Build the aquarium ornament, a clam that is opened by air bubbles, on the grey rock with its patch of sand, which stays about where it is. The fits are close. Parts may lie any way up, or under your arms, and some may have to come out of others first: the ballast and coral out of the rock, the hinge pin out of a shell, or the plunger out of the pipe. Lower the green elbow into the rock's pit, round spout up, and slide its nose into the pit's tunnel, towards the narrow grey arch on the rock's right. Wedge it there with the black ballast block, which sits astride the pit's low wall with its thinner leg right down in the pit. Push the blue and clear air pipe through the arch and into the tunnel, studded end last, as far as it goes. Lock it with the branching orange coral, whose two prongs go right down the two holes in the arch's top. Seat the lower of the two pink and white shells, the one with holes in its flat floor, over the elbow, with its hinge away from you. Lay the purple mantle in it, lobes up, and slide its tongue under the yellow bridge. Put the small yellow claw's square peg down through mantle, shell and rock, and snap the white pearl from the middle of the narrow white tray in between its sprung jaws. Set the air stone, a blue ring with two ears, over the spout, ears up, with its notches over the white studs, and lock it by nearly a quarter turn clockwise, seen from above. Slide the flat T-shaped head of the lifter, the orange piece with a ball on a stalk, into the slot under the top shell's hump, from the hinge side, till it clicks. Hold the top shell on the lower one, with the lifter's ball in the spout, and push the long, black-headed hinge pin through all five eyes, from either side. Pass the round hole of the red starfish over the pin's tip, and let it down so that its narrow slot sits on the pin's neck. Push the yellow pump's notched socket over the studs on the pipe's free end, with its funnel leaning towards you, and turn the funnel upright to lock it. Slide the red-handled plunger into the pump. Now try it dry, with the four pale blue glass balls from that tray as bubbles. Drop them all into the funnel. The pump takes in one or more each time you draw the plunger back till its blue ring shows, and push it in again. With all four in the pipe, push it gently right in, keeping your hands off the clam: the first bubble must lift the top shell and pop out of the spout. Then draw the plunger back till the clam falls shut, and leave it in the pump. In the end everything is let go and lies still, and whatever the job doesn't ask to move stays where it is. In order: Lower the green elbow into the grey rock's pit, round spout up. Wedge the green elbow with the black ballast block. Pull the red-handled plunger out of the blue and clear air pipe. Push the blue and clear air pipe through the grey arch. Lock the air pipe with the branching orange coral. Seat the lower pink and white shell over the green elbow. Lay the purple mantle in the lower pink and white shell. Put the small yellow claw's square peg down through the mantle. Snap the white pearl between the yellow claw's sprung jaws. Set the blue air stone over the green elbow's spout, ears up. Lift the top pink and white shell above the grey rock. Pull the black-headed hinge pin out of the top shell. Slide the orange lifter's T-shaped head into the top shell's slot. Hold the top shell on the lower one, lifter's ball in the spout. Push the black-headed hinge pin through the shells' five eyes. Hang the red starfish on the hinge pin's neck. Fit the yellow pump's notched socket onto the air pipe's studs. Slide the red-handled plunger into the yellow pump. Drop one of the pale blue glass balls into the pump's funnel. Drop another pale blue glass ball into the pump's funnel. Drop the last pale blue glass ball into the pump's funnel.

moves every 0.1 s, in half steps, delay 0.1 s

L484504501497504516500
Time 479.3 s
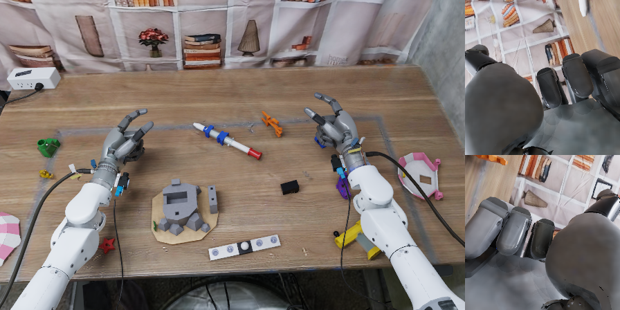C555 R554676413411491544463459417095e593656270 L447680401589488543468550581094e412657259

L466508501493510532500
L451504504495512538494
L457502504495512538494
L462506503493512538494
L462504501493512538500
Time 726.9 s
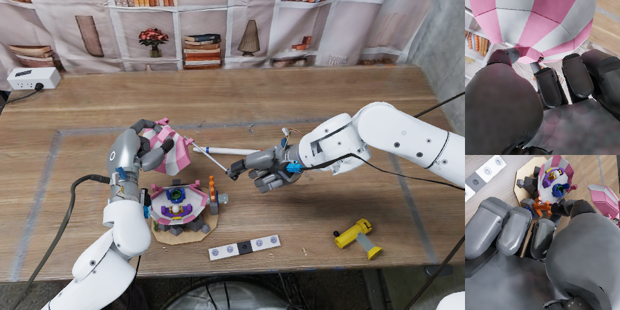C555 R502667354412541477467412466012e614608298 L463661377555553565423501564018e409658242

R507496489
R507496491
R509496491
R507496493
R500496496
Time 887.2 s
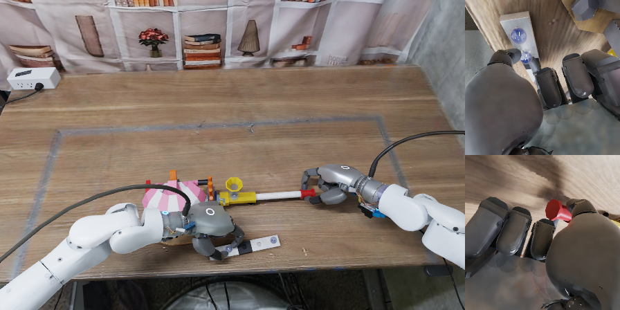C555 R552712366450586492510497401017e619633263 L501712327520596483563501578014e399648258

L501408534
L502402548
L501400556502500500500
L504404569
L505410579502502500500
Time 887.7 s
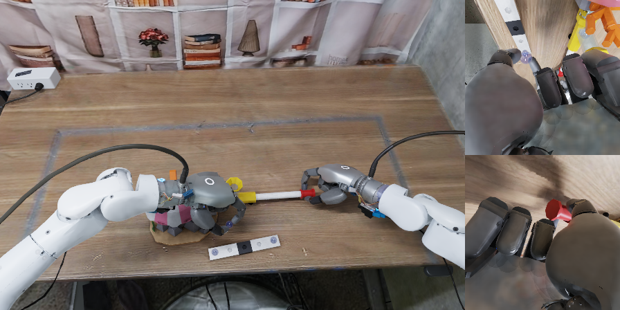C555 R552712366450586492510497401017e619633263 L502688337520596482563501577014e399644267

L503440583
L501466580
L503484562498500502500
L503504554
L502518546
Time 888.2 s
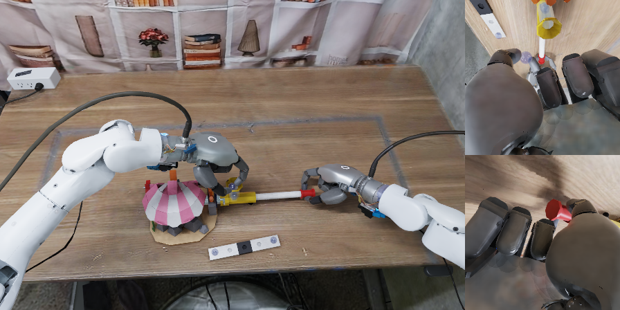C555 R552712366450586492510497401017e619633263 L503679354520596481564502577014e404640281

L501526538
L501518530
L500518518
L501520510
L502522504
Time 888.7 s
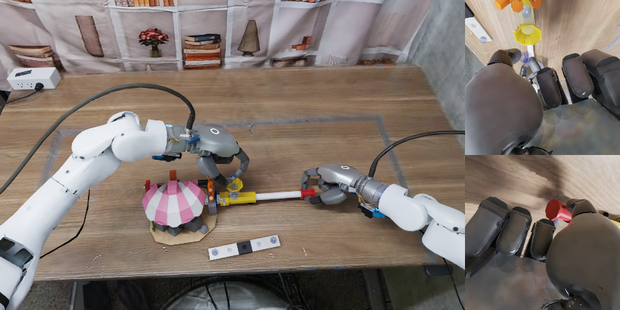C555 R552712366450586492510497401017e619633263 L503684361520596481564502577014e409639286

L502518504
L500514504
L500514504
L502514502498502500500
L502512502
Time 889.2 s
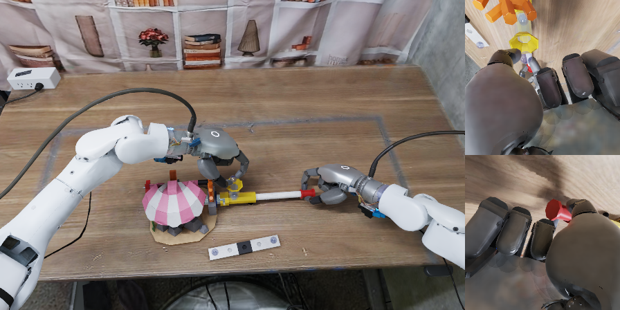C555 R552712366450586492510497401017e619633263 L503688363520596481564502577014e411640287

L500506502
hold
hold
hold
L500500498500500500523
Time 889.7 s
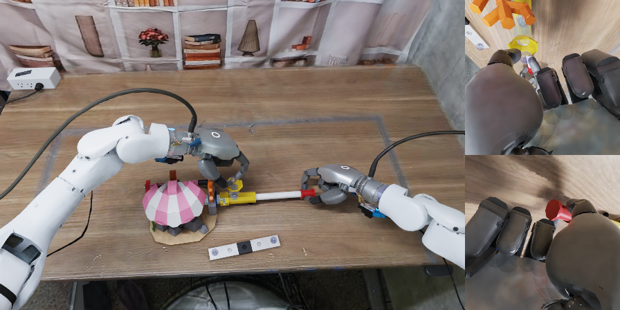C555 R552712366450586492510497401017e619633263 L503689363520596480564503577014e412640288

L500500498500500500523
L500500498500500500513
hold
hold
hold
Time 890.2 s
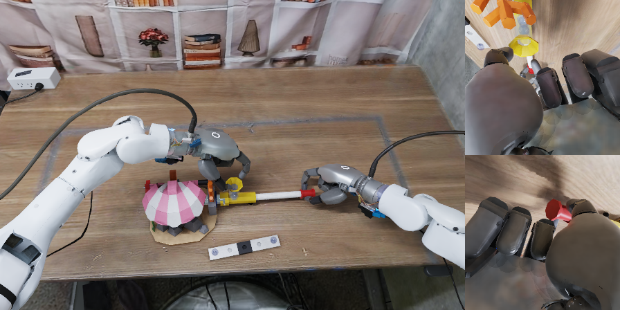C555 R552712366450586492510497401017e619633263 L504689363520596480564503577032e411640288

hold
L511476487498496496500
L522452472499492492500
L536464455497488490500
L543490443495484488500
L536504449495488490500
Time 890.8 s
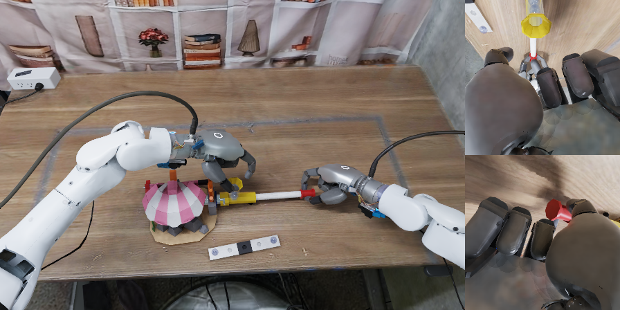C555 R552712366450586492510497401017e619633263 L508683357526594480558501581032e409643282

L534518451495490490500
L534530455495488490500
L534538451495488490500
L532544455495490490500
L532548457495490492500
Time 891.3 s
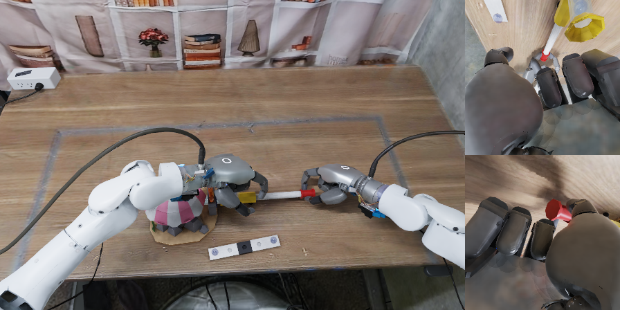C555 R552712366450586492510497401017e619633263 L517689346537591480549499587032e409651269

L529550460495492494500
L521530470497496494500
L514526479496496496500
L511528487498496496500
L513530483496498496500
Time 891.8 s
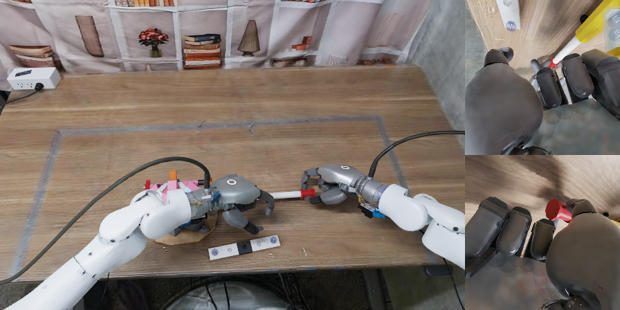C555 R552712366450586492510497401017e619633263 L522698340543588480544499590032e411656261

L509528485
L509520489498498498500
L507516491
L507516491
L507516493498498500500
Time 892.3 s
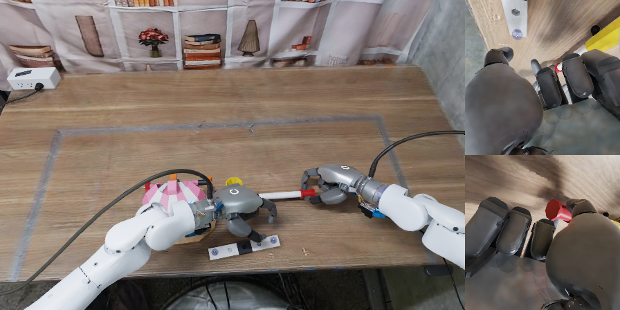C555 R552712366450586492510497401017e619633263 L524703337545587480542499591032e412657258

L507516493
L504514494498498498500
L502508496
L502504498
hold
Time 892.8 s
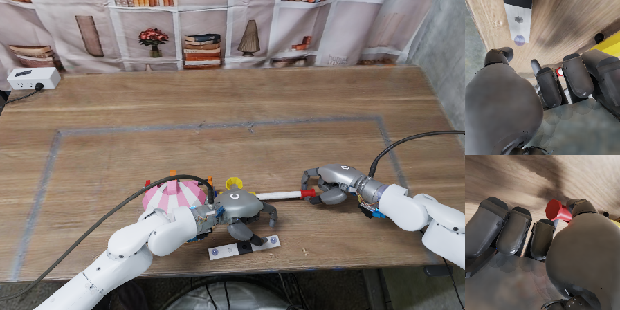C555 R552712366450586492510497401017e619633263 L524706336546587480541500591032e413658257

hold
L508514495
L515524493
L513524489
L511520491
L508518495
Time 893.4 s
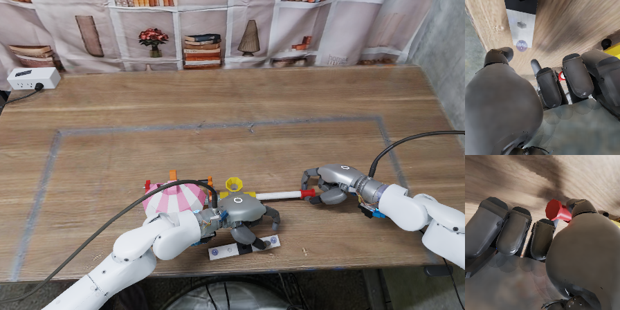C555 R552712366450586492510497401017e619633263 L526709335546587480541500591032e414659257

L508518495
L506512497
L506512497
L506512497
L508514495
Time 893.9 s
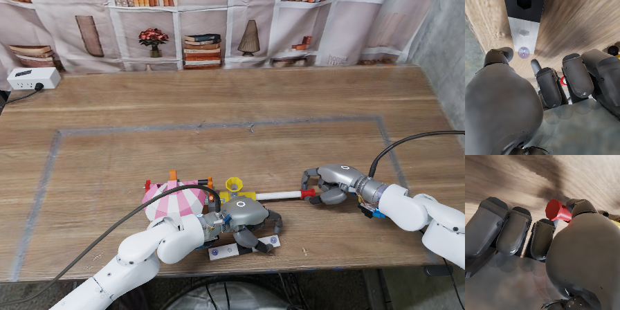C555 R552712366450586492510497401017e619633263 L528712334546587480541500591032e416660257

L506510497
L504506498500500500475
L500502500500500500475
L500500500500500500493
hold
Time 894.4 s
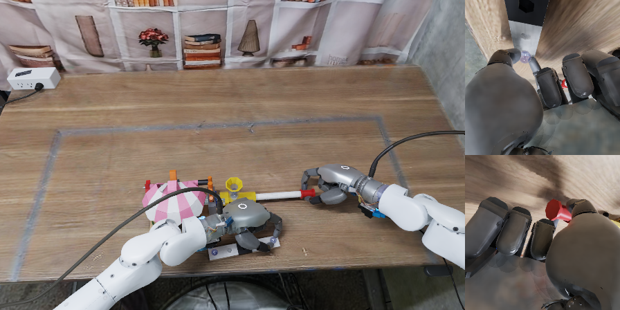C555 R552712366450586492510497401017e619633263 L529714334546587480541500591014e417660257

hold
hold
L500502500500500500505
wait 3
L498472502
L494444505
L486414521
L477404532
L466398543
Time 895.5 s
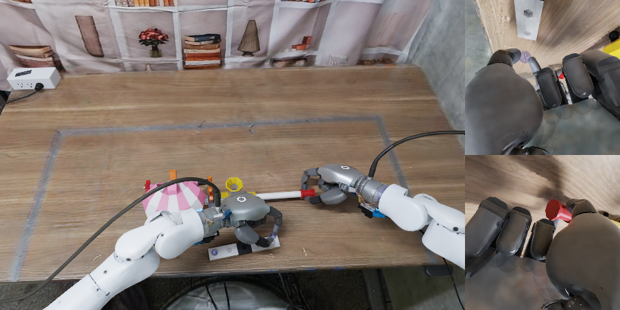C555 R552712366450586492510497401017e619633263 L528704335546586478542501591014e414659257

L460396551502498500500
L453404562
L448412568502500500500
L444440569
L444464569500498500500
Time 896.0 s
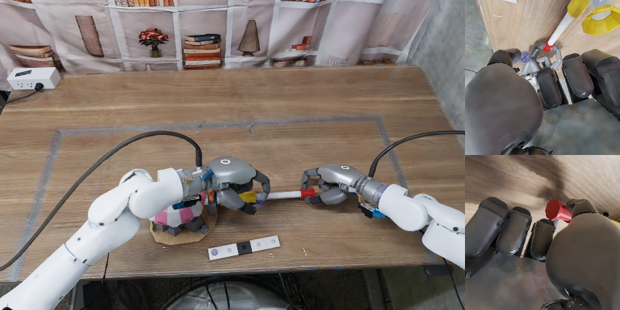C555 R552712366450586492510497401017e619633263 L518682346546586477542502591014e409653265

L451482558
L455502552
L462518545
L467524537
L478516526498500500500
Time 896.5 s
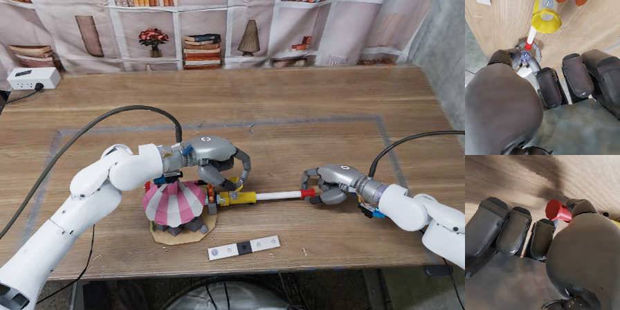C555 R552712366450586492510497401017e619633263 L506682359546586477541502591014e408649272

L487516517
L493520511
L496520506
L498516504
L497512506
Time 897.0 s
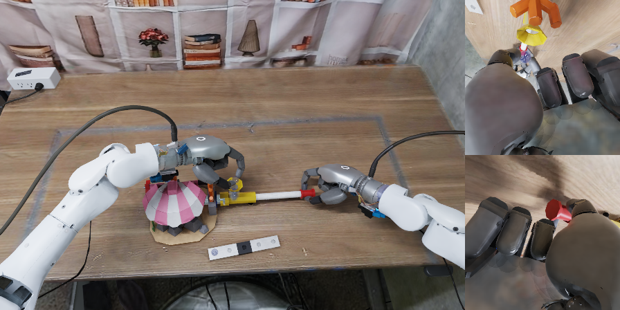C555 R552712366450586492510497401017e619633263 L504686362546586476542503591014e409648274

L497512506
L496514504
L498512504
L500506502
hold
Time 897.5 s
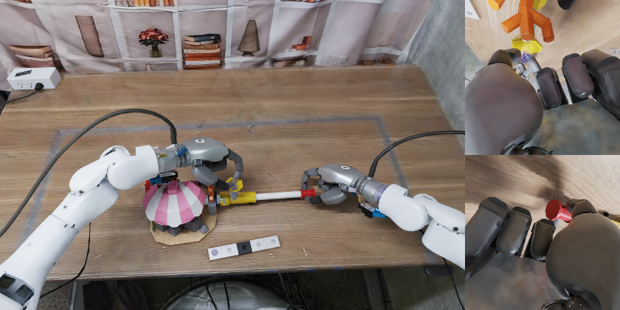C555 R552712366450586492510497401017e619633263 L504689363546586476541503591014e409649274

hold
hold
L500498502500500500522
L500498502500500500522
L500498500500500500511
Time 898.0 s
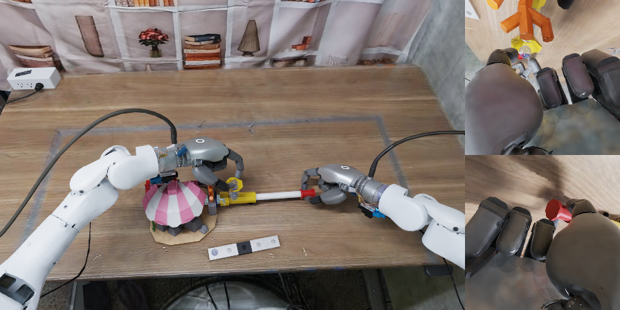C555 R552712366450586492510497401017e619633263 L504689363546586476541503591025e409649274

hold
hold
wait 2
L493484483503504506500
L487466467509508513500
L482476450515510517500
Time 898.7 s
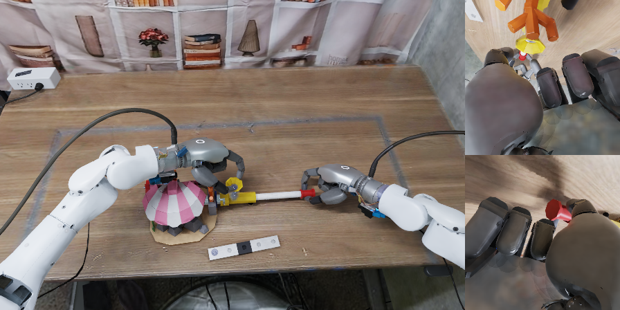C555 R552712366450586492510497401017e619633263 L503688360543587476543503590031e408648273

L481498438518512522500
L486508447511510517500
L488512449511510515500
L480524446514510519500
L485526444513510517500
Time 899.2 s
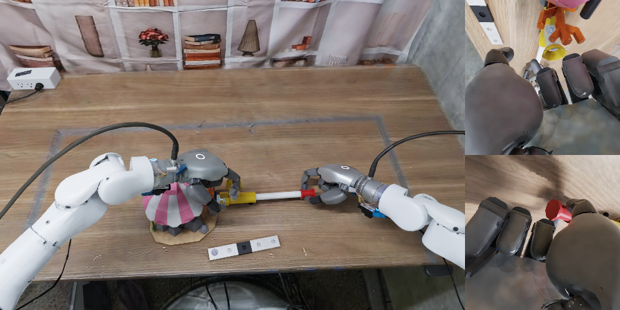C555 R552712366450586492510497401017e619633263 L499688348526595485551500586031e400646266

L489528445513510515500
L485534444513510517500
L485536444511510517500
L493520465507506509500
L497518470505506506500
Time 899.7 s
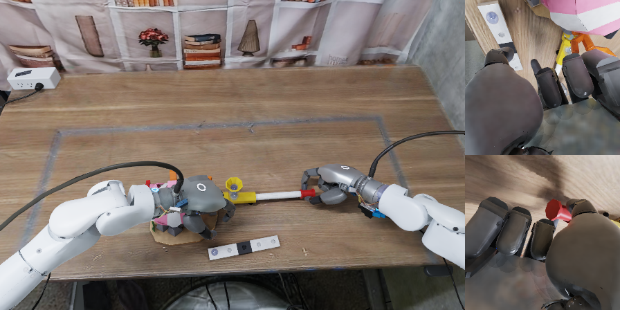C555 R552712366450586492510497401017e619633263 L494696335510599494558499581031e395644257

L494522475505506508500
L496524474505506508500
L498520476504504504500
L498516478504502504500
L495514486
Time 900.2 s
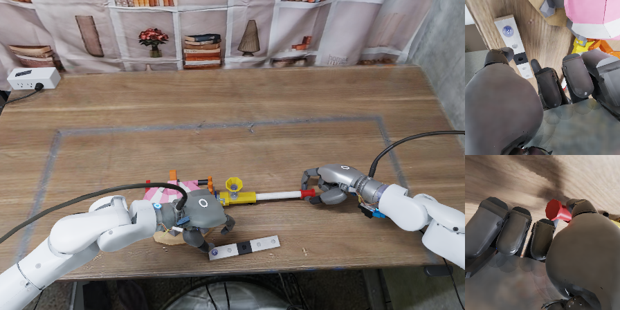C555 R552712366450586492510497401017e619633263 L493701330504600498561499579031e393643254

L499510486502504502500
L497510488502504504500
L497510488
L499510488502502504500
L499508492
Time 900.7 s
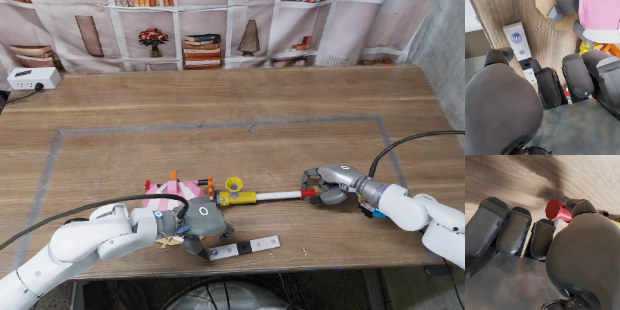C555 R552712366450586492510497401017e619633263 L492704327500600500563500578031e393643252

L501502494
hold
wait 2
L500516500
L498528500
L498530496
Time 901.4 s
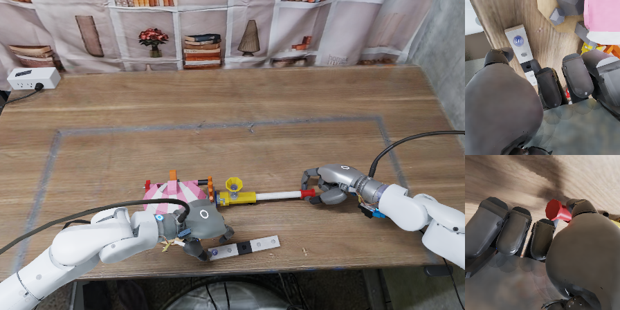C555 R552712366450586492510497401017e619633263 L492706326500600501563500578031e393643251

L498524496
L500520498
L500520498
L502516498
L502514498
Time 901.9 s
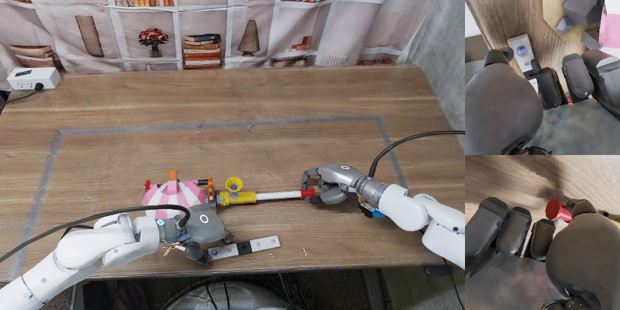C555 R552712366450586492510497401017e619633263 L492711326500600500563500578031e393644251

L500516498
L500518498
L500514498
L502506498500500498476
L500502498500500498476
